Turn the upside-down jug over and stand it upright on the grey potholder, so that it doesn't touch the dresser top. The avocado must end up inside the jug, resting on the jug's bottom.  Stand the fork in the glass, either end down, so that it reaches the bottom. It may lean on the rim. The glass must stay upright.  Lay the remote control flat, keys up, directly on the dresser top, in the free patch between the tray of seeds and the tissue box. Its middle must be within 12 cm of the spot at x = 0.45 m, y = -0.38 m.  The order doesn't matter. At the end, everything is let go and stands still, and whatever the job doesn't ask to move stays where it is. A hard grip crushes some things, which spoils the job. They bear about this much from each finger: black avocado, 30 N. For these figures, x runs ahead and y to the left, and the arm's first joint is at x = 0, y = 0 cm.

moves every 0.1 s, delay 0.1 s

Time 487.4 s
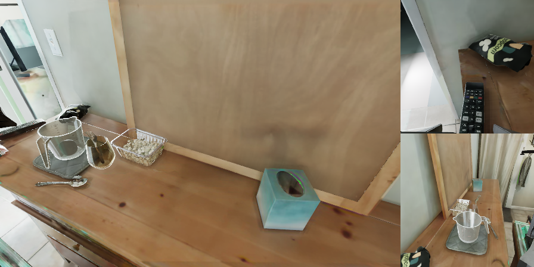C534 R298617434545541579585506448073

R497516498497499496500
R498515498497500497500
R499511499498500498500
R501504500
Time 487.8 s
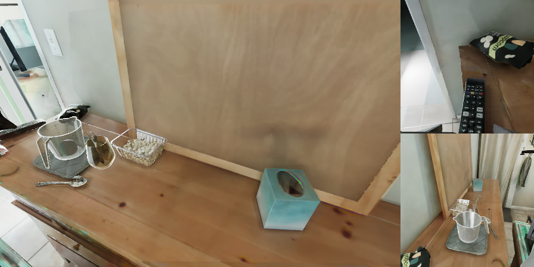C534 R297621433546541579586501449073

R502497500
R502495500
R502495500
R501495499
R501495500
R501495500
R501495500
R501495500
R501495500
R501495500
R500495500
R500495500
R500495500
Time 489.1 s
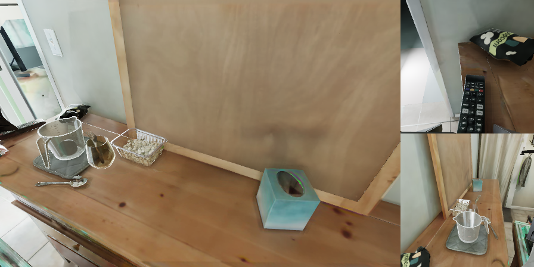C534 R297622433547542578586500449073

R500495500
R500495500
R505501505501498501500
R509506509
R507508511501497501500
R505509516501497502500
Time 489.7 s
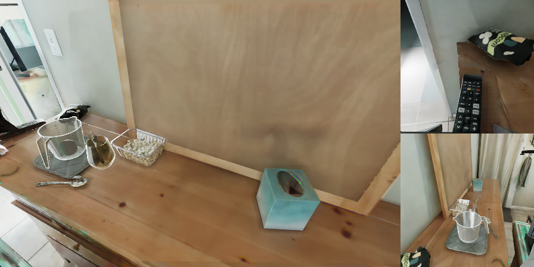C534 R299623432547541578586498450073

R504510516501497503500
R502509514501497503500
R499507510501498503500
R498505510501498503500
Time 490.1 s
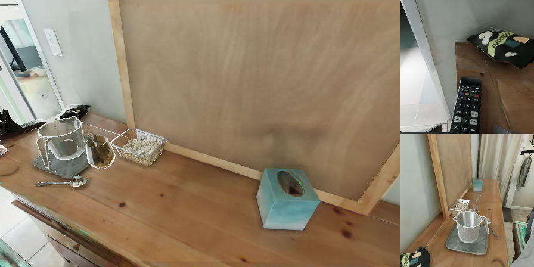C534 R301625435546541578586498450073

R498506510501498503500
R500508511500498503500
R502511511
R502512510
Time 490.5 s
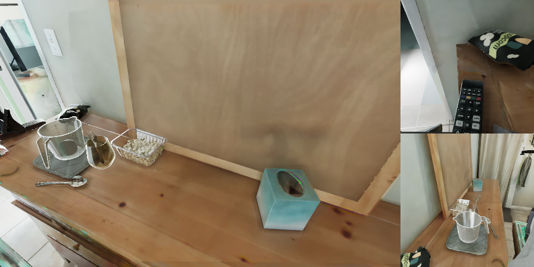C534 R301625437546541579587500450073

R500512507
R498512505
R497513504
R497513504
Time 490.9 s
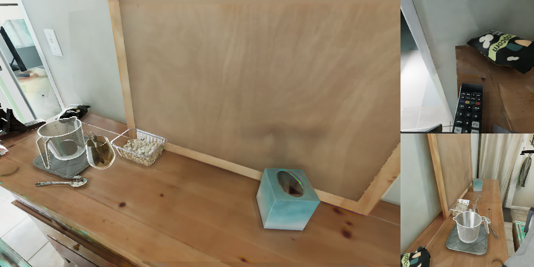C534 R303625438546540579586501450073

R497513504499498501493
R498512503499498500493
R500511502498499500487
R500507502499500500487
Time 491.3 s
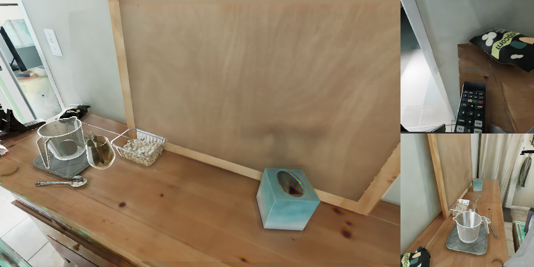C534 R302627439544541580587501451062

R500504502500500500487
R500504501500500500487
R499504501500500499487
R499505500499500499487
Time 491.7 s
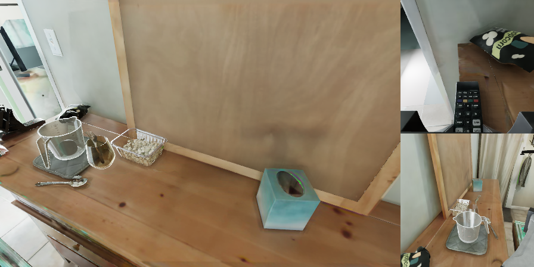C534 R302627439543541580587502452040

R500505499499500499493
R500505499499500499487
R500505499499500499487
R500504499499500499493
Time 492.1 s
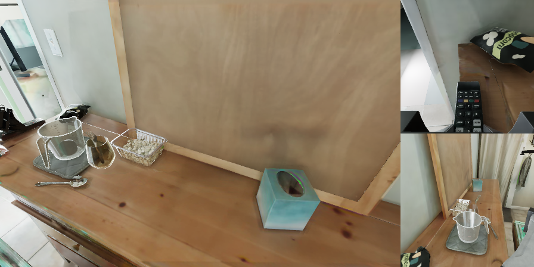C534 R302627439543541580588502452038

R500504499499500499493
R500504499499500499493
R500504499
R500504499
R500504499
R500504499
